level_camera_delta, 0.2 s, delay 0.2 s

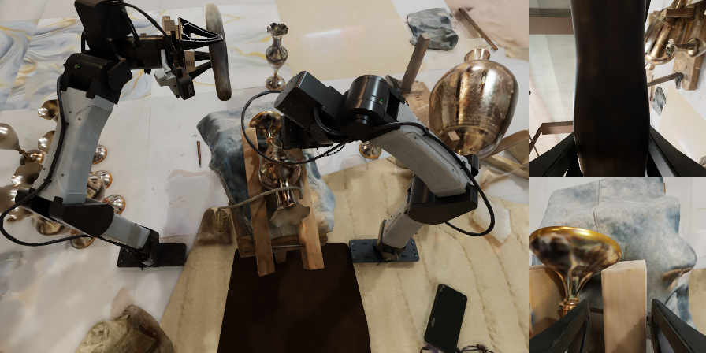R 58 514 378, -30 81 51, 95 23 21, 48. L -97 368 472, 98 9 19, -9 100 -3, 43. Camera 886, -1 88 47, 100 1 0

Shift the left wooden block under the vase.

R497508511503501500501 L500500500500500500457
